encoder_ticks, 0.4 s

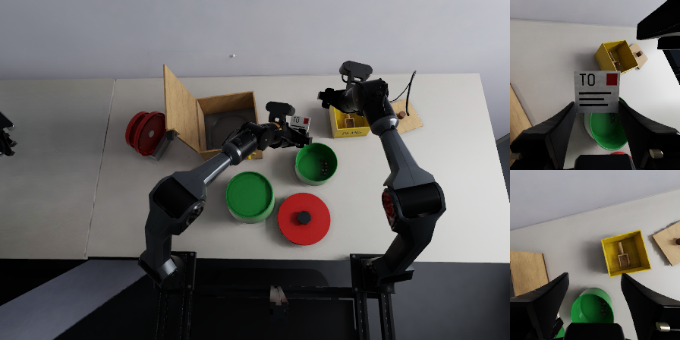R joints 12 111 -96 1 56 23, 468 -200 203, 41 9 -91, -16 -97 -17, 77. L joints -39 119 -89 -20 24 -10, 395 -74 153, 42 -52 -74, -36 -85 39, 63. Camera -1 1 1031, 30 5 -95, 1 -100 -5
2181,3307,950,2057,2689,2308,77,1599,3401,1041,1825,2316,1933,63

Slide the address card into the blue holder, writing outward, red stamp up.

2220,3204,993,2075,2723,2422,84,1506,3386,1143,1741,2065,2125,22
